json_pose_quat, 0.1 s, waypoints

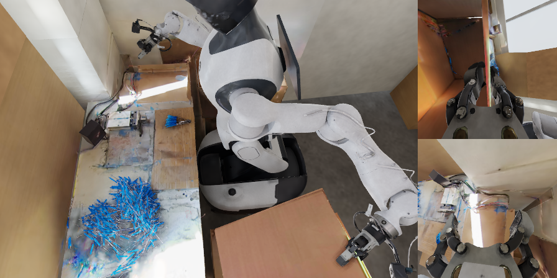R 437 -421 589, 81 23 -53, 9 -95 -29, 120. L -233 656 723, 82 50 -29, 42 -17 89, 8. Camera 160 665 1556, -4 -48 -88, -100 9 0
{"right": {"position": [0.437, -0.421, 0.589], "rotation": [0.150, -0.874, 0.030, -0.461], "gripper": 0.120}, "left": {"position": [-0.233, 0.656, 0.723], "rotation": [0.189, 0.516, 0.615, 0.565], "gripper": 0.008}}

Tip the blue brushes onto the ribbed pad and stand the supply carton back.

{"right": {"position": [0.437, -0.421, 0.588], "rotation": [0.146, -0.875, 0.025, -0.460]}, "left": {"position": [-0.230, 0.662, 0.799], "rotation": [0.229, 0.439, 0.599, 0.630], "gripper": 0.000}}
